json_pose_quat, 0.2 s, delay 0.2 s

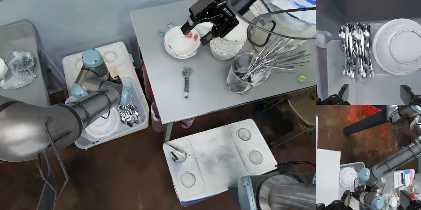R 470 -211 334, 0 71 -71, 0 71 71, 88. L 689 77 -194, 5 -1 -100, 0 100 -1, 88. Camera 148 -4 756, 37 -13 -92, -32 -95 0
{"right": {"position": [0.470, -0.211, 0.334], "rotation": [0.001, 0.002, -0.924, -0.383], "gripper": 0.088}, "left": {"position": [0.689, 0.077, -0.194], "rotation": [0.026, 0.001, 1.000, -0.005], "gripper": 0.088}}

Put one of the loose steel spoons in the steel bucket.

{"left": {"position": [0.655, 0.062, -0.314], "rotation": [0.001, 0.001, 1.000, 0.001]}}
